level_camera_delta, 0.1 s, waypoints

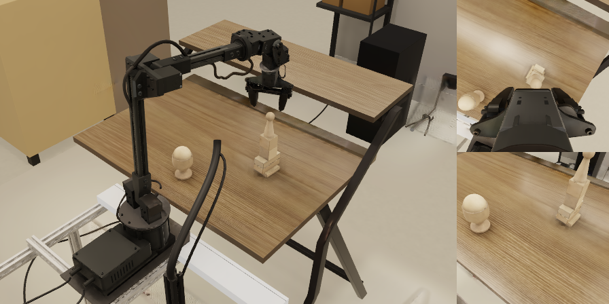R 86 598 985, 3 98 20, 96 2 -27, 50. Camera 792, 0 60 80, 100 0 0

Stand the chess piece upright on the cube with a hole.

R501491499500501499501
